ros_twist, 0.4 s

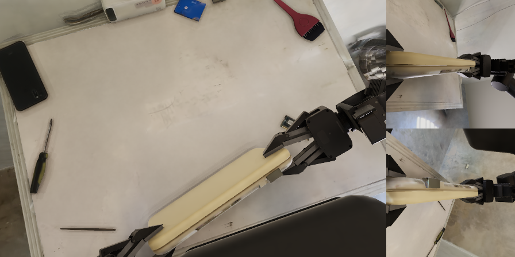R 228 -131 145, -17 91 -37, 93 27 24, 31. L 159 103 147, 35 -86 -36, -93 -28 -24, 31. Camera 166 43 756, 25 -8 -96, -30 -95 0

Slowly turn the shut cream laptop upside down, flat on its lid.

right_twist: {linear: {x: -0.007, y: -0.003, z: 0.023}, angular: {x: 0.03, y: -0.07, z: 0.00}}
right_gripper: {position: 0.019}
left_twist: {linear: {x: -0.008, y: -0.004, z: 0.024}, angular: {x: 0.04, y: -0.10, z: 0.01}}
left_gripper: {position: 0.019}
